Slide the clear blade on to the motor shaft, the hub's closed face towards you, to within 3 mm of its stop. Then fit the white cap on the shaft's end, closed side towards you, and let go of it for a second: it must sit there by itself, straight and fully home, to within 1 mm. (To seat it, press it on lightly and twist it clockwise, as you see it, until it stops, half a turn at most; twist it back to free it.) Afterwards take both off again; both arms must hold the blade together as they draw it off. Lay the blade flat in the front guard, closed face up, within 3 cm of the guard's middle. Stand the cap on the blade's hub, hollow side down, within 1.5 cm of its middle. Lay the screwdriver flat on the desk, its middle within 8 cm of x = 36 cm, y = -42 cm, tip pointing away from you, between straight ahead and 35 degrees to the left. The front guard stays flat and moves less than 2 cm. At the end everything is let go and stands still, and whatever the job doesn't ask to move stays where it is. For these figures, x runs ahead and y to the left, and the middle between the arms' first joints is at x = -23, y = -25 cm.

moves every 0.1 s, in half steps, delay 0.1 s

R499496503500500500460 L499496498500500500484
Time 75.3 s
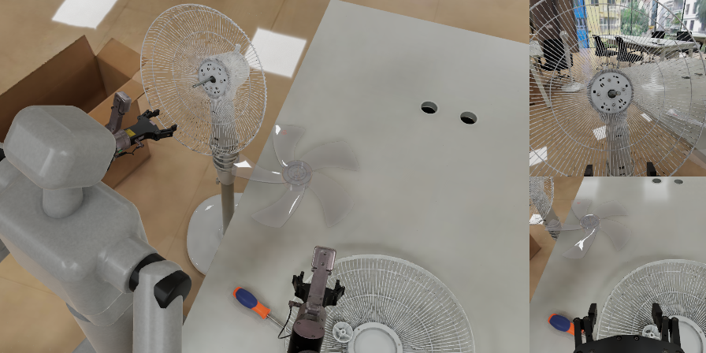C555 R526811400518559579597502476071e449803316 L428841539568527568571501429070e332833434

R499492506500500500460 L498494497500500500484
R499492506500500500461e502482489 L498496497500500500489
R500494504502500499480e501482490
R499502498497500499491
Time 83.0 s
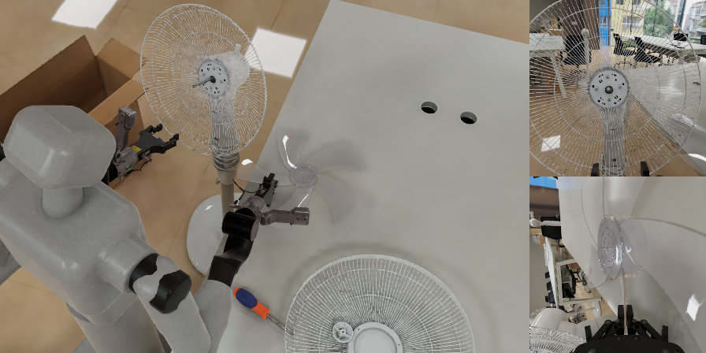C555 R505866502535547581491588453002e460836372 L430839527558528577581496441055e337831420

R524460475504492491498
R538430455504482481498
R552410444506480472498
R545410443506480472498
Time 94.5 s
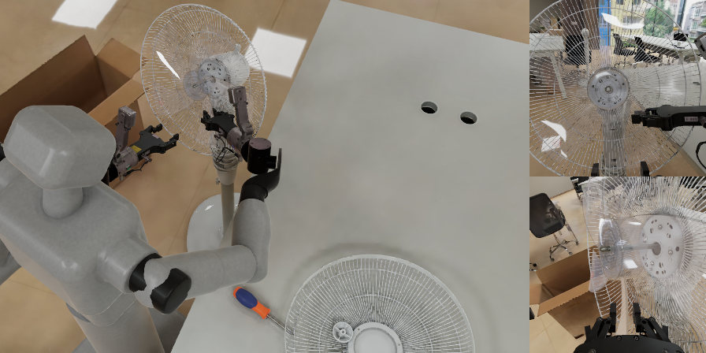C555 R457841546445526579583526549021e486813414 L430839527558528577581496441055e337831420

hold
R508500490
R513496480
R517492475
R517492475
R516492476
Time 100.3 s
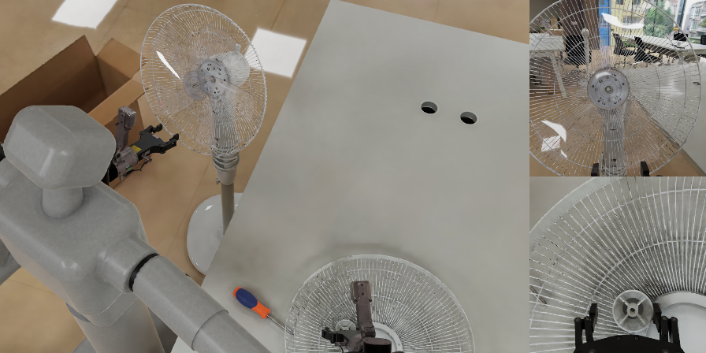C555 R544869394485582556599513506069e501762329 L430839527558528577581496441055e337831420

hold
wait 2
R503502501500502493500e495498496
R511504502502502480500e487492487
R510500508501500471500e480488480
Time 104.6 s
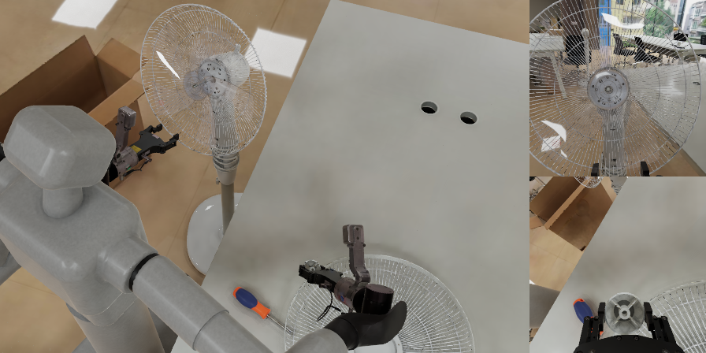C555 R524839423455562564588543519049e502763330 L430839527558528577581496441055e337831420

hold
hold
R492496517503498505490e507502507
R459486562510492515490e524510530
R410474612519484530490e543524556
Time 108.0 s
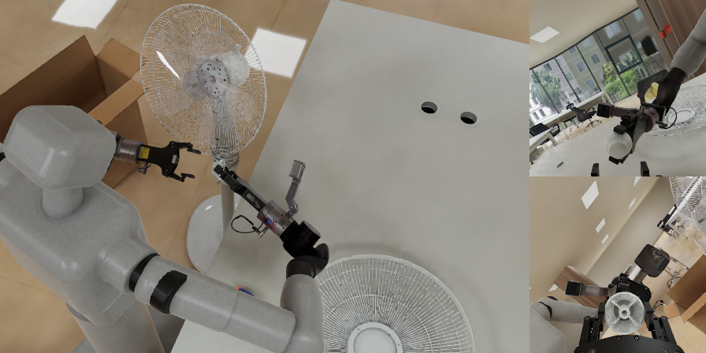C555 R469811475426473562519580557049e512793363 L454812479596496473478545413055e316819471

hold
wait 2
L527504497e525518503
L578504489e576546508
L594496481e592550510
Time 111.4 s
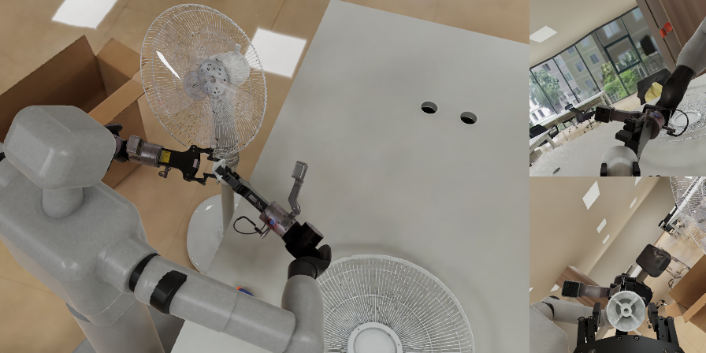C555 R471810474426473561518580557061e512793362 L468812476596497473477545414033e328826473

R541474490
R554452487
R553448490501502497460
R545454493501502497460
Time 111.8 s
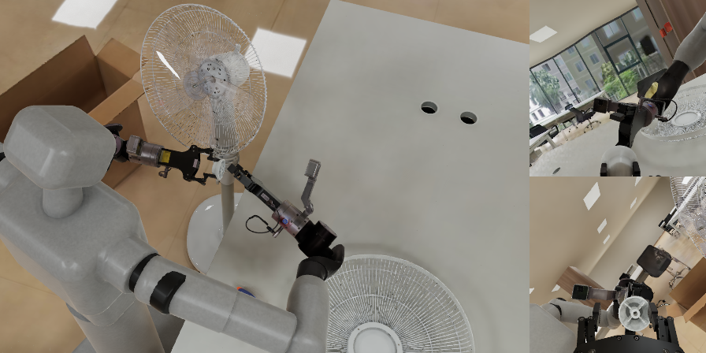C555 R480803471426473561518580557050e513789360 L468812476596497473477545414033e328826473

R526474496502502499472
R512490500502502499491
R503500501
R503500501
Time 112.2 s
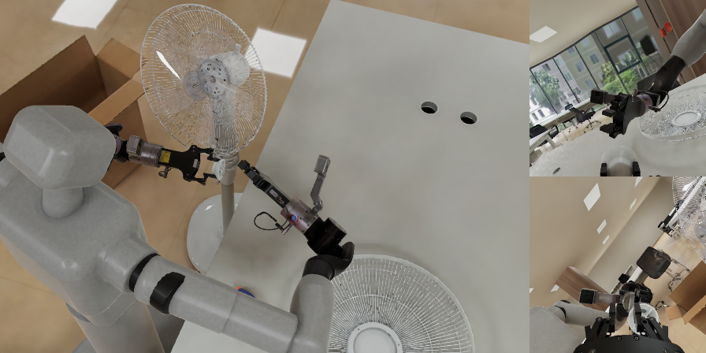C555 R483800471426473562519580557022e514787359 L468812476596497473477545414033e329827471

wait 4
L500492500492498495490e500502493
L504474502469490489490e500510474
L506460510441480481490e501520450
L502460525418472476490e501524426
L491484546403464478490e499524408
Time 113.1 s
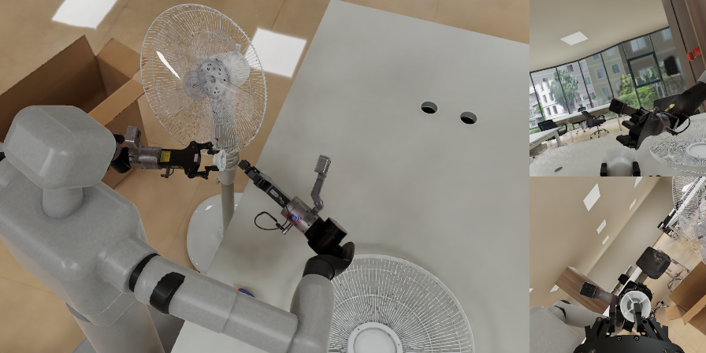C555 R483800471426473562519580557022e514787359 L469804480597477492494510401033e329829463

L482522561394460486490e498518400
L475560558394460494490e498510400
L473584543405466499490e497504409
L474584523426474502490e499498427
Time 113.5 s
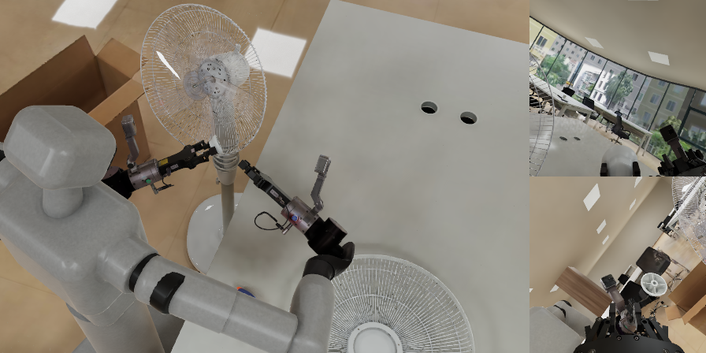C555 R483800471426473562519580557022e514787359 L465812492592480533518447417033e328832448

L482558509454484503490e499496453
L493522500481494500490e499498479
hold
hold
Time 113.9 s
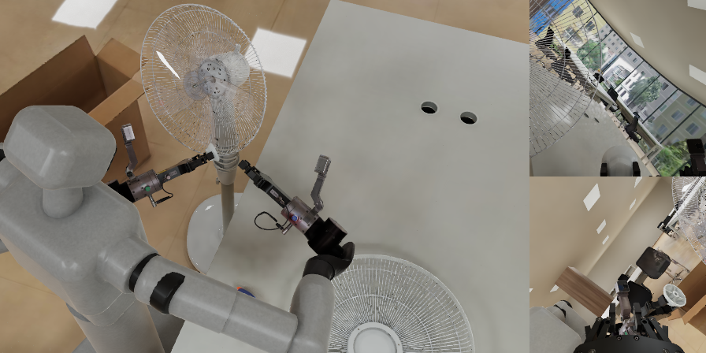C555 R483800471426473562519580557022e514787359 L462822494588492546526426438033e329832439

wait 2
L495496515497494499490e503502501
L486486561490482495490e515506505
L472474617477466486490e534514512
L452468660467454481490e551520517
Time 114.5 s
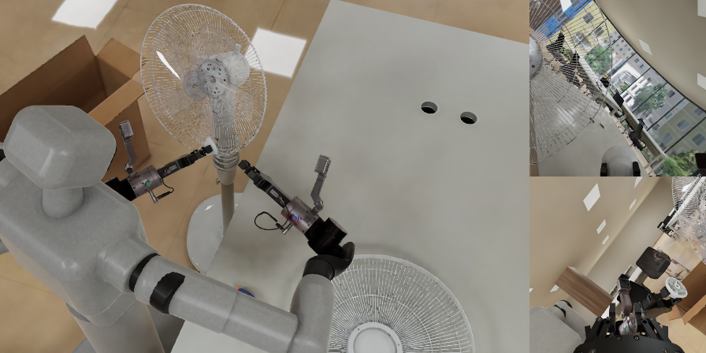C555 R483800471426473562519580557022e514787359 L460821502583494555529421446033e331833439

L437474677456448476490e563522521
L426484675446446470490e574520527
L429498649435450465490e580516530
L442508617433460462490e581512531
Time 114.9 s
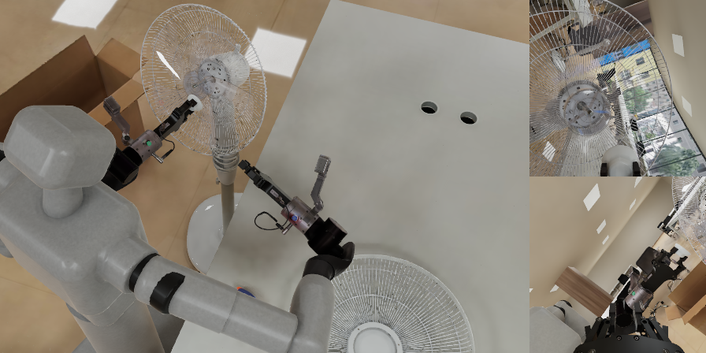C555 R483800471426473562519580557022e514787359 L445820539554512583522403499033e345837444

L464512582432470460490e580506530
L483512551435480461490e575502528
L503504524447490465490e563498524
L509500511461496472490e547496518
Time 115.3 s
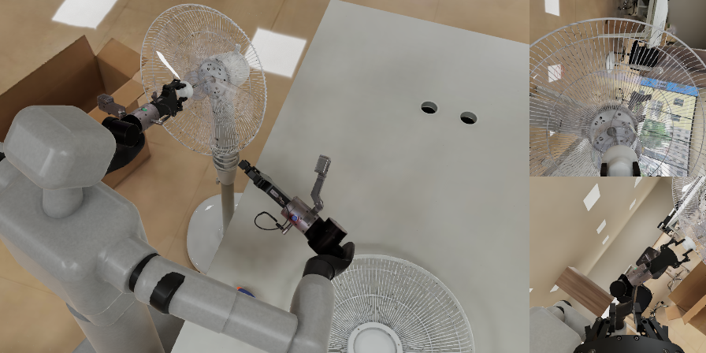C555 R483800471426473562519580557022e514787359 L441823550549538579494412546033e359838449

L509496504477498482490e529498512
L502496503491498494490e513498506
hold
hold
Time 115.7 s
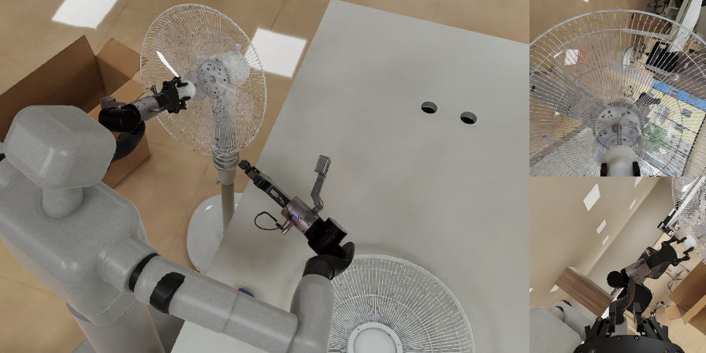C555 R483800471426473562519580557022e514787360 L442823550551542575487418555033e364838451

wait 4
R498512511500500493500e502504511
R488544545501502476500e505512537
R476580586504504457500e508520573
R469600619507502441500e507520604
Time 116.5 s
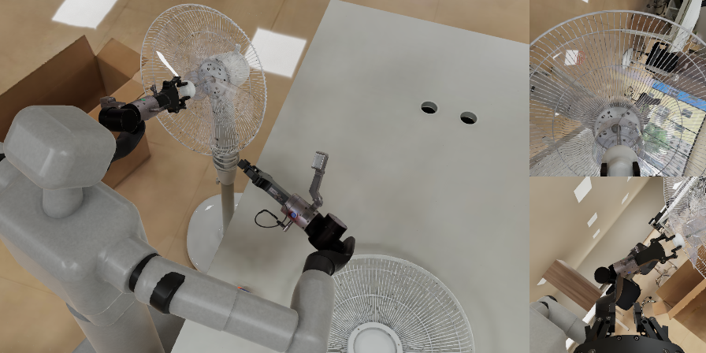C555 R482810480424486563534575557022e514788367 L442823551551542575487418555033e364838451

R470602640512500429500e504510625
R474582646518500424500e497496630
R482556637522498429500e491484620
R488530612520496442500e487478598
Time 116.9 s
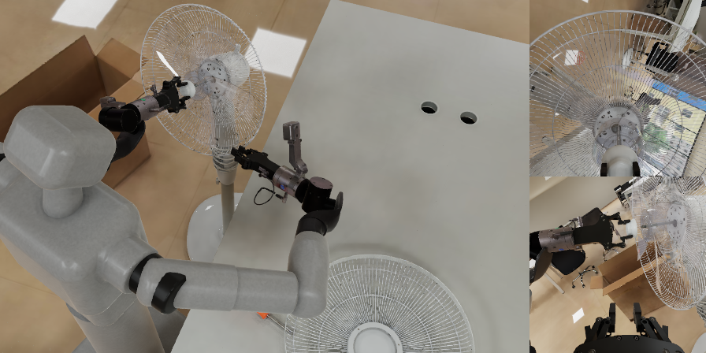C555 R477829507426520564566540563022e514789388 L442823551551542575487418555033e364838451

R493512571514498463500e489482561
R495502529505498485500e496492524
R499502506
hold
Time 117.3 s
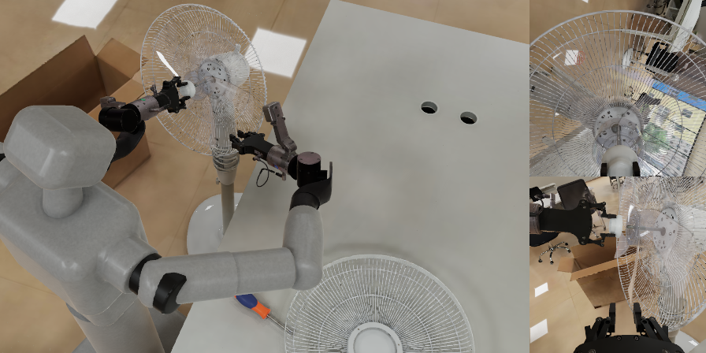C555 R477831516429528565571525566022e513787398 L442823551551542575487418555033e364838451

hold
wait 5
L505500504
L508502509
L511502510e478498536
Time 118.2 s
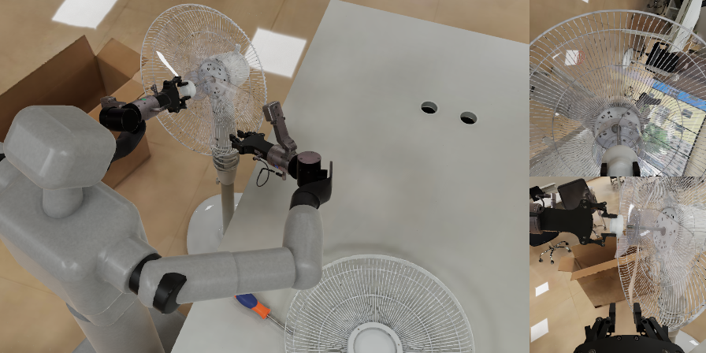C555 R477830516429528565570525566022e513787399 L443823551551542575487418555033e363837453

L511504510e470496545
L506502510
L508504509
L508504509e486496526
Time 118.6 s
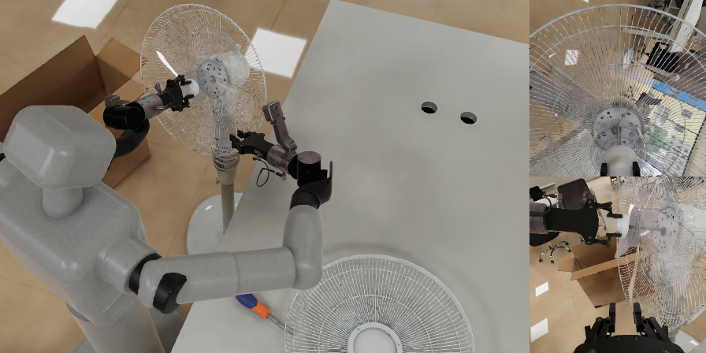C555 R477830516429528565570525566022e513787399 L445824553551542575487418555033e361837458

L509506511e482494531
L503502508
L503502508
L506504510
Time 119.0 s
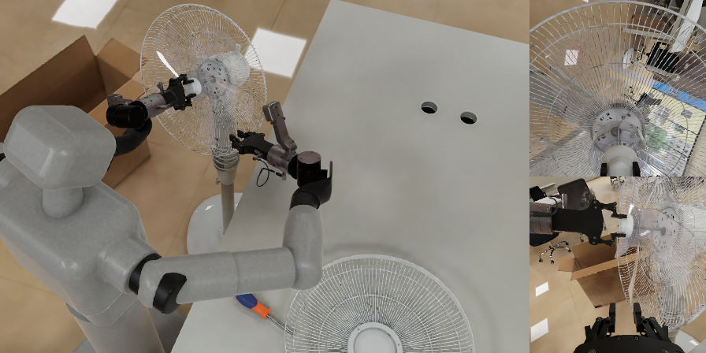C555 R477830516429528565570525566022e513787399 L446825555551542575487418555033e359836462

L509506511e492494521
L500500500
L500500500500500500490
L500500500
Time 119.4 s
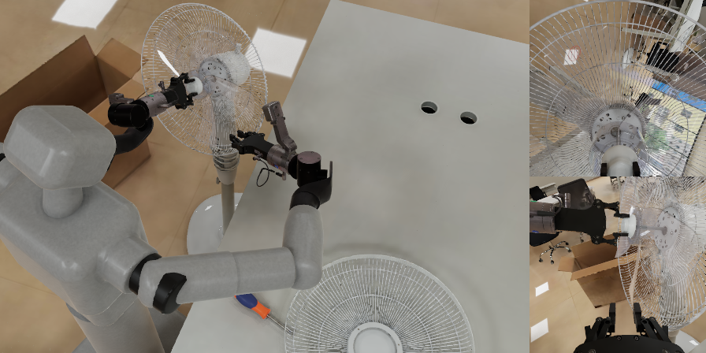C555 R477830516429528565570525566022e513787399 L447825555551542575486418555033e358836464

L500500500
L498498497
L498498497
L498498497
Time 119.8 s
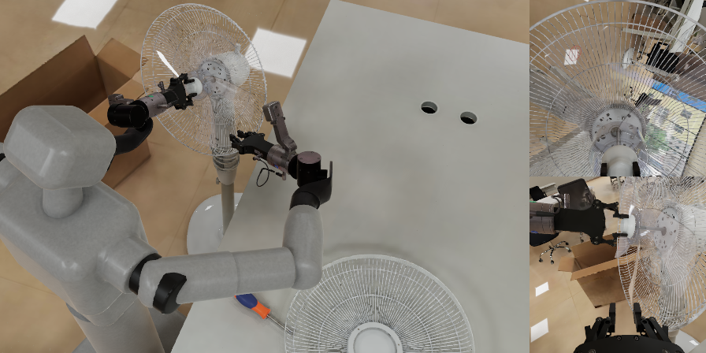C555 R477830516429528565570525566022e513787399 L446825555551542575486418556033e358836463

L496498498
L496498498
hold
hold
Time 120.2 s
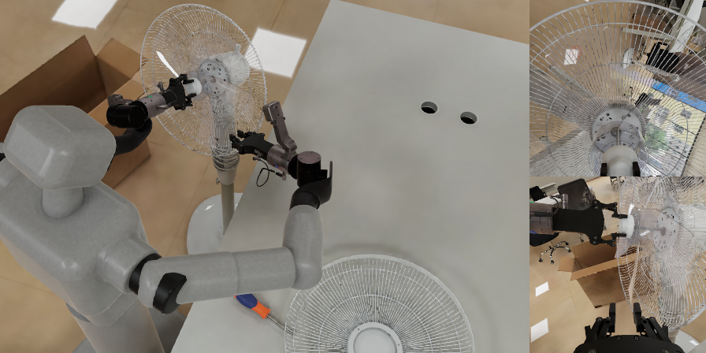C555 R477830516429528565570525566022e513787399 L446825555551542575486418556033e357836464

hold
L500498500507506512490
L501500502516512521490
L503502505518514524490
L504502507518514524490
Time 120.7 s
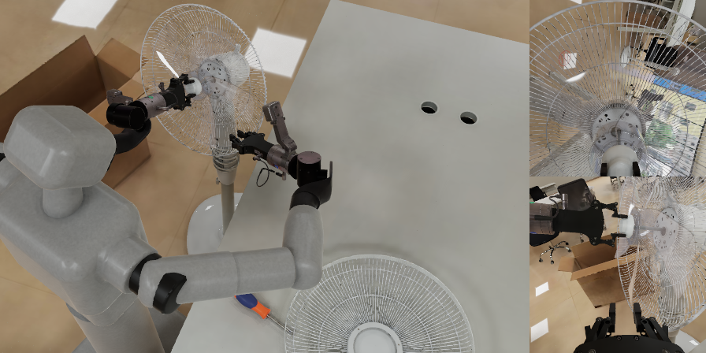C555 R477830516429528565570525566022e513787399 L446825555551542575497414550033e355835466

L503502505516514525490
L501502502517514527490
L499500498519514526490
L499500498518514524490
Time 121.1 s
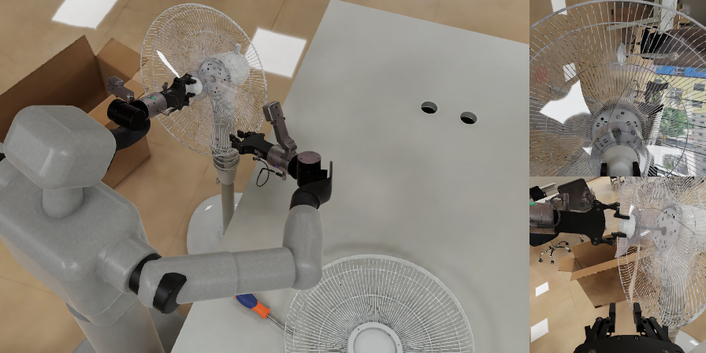C555 R477830516429528565570525566022e513787399 L446825555551542575520409537033e349832473

L498498497516514525490
L499498498517514527490
L502500503519514526490
L504502507518514524490
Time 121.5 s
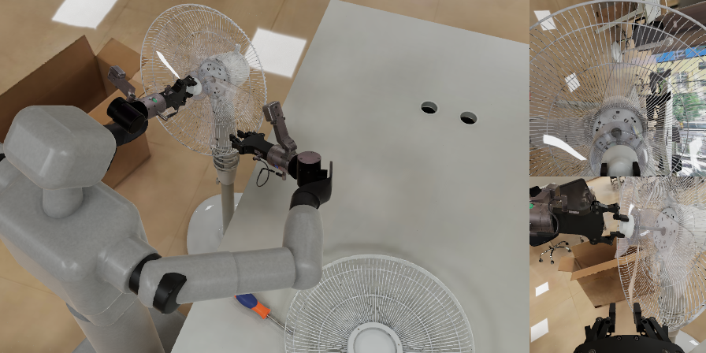C555 R477830516429528565570525566022e513787399 L446825555551542575540411522033e345829478

L503500505518514524490
L502500503518514524490
L502498503518514524490
L501498502518514524490
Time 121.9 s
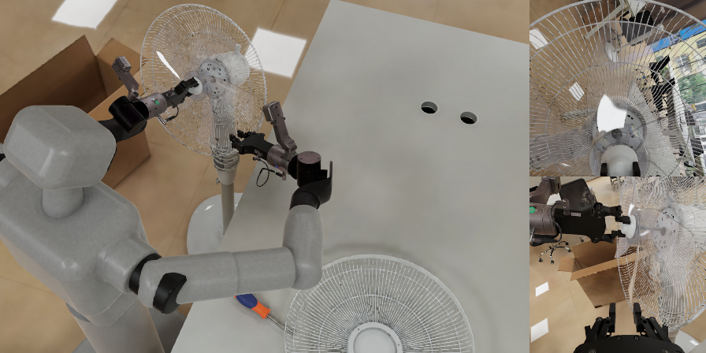C555 R477830516429528565570525566022e513787399 L447826555551542575557418507033e342825483

L500498500518514524490
L500498500517514527490
L502498503517514527490
L503500505518514524490
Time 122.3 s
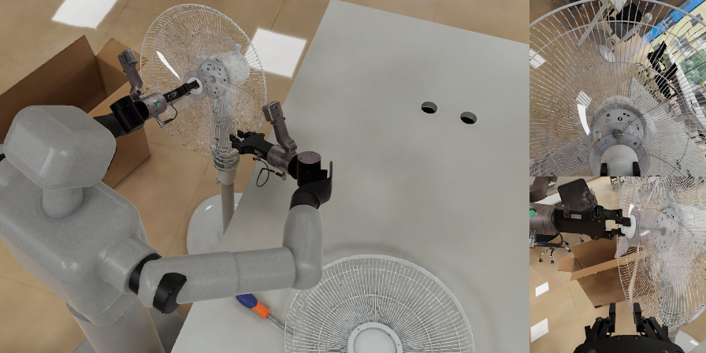C555 R477830516429528565570525566022e513787399 L446826556551543575571431491033e339821488

L503500505518514524490
L501500502518514524490
L499498498518514524490
L498496497518514524490
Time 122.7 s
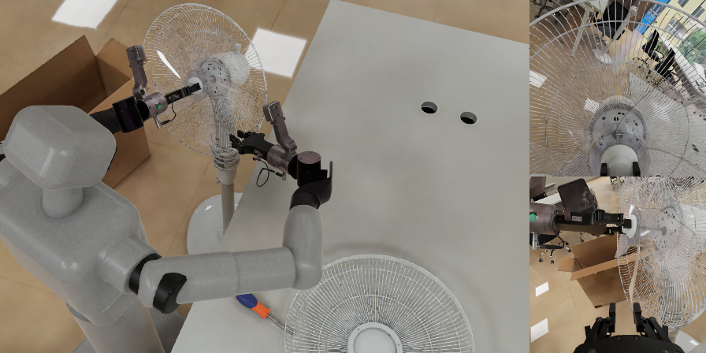C555 R477830516429528565570525566022e513787399 L447826556551542575580444477033e337818491

L497494495518514524490
L499496498518514524490
L502498503518514524490
L506498506518514524490
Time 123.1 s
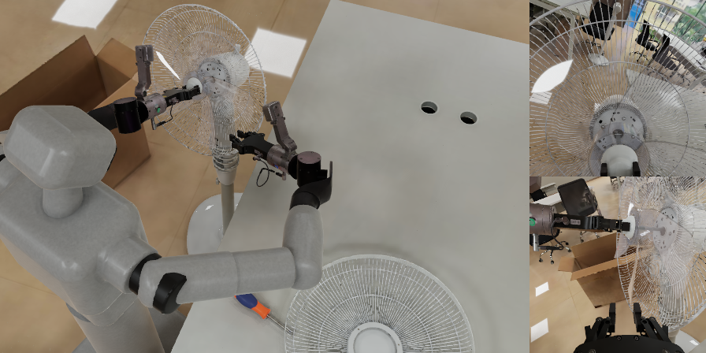C555 R477830516429528565570525566022e513787399 L446826556551542575586466461033e335814495

L506500506518514524490
L502500503518514524490
L500498500516514525490
L497496495516514525490
